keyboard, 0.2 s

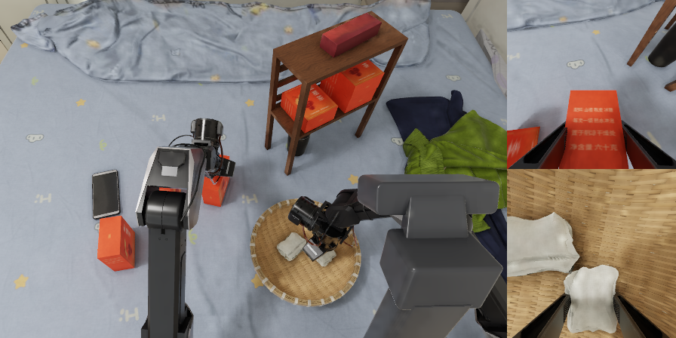R 201 851 285, 5 100 3, 79 -6 61, 42. L -84 784 498, 11 88 46, 98 -1 -22, 49. Camera 876, 2 85 53, 100 -2 0

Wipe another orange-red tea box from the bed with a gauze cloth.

R> r15 s1 x42 L> d1 r15 w1 x42
